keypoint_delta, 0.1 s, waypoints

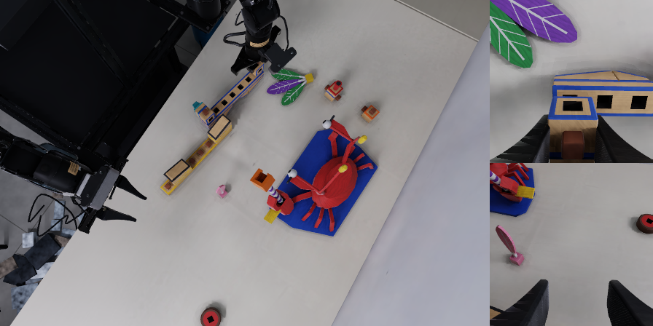R -233 744 66, 71 63 -33, -41 -2 -91, 42. L 28 873 463, -1 100 0, -69 -1 -72, 31. Camera 964, 0 98 21, 100 0 0

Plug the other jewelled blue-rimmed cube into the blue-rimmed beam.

R500495500503495500504495500 L500500500521499523479499478
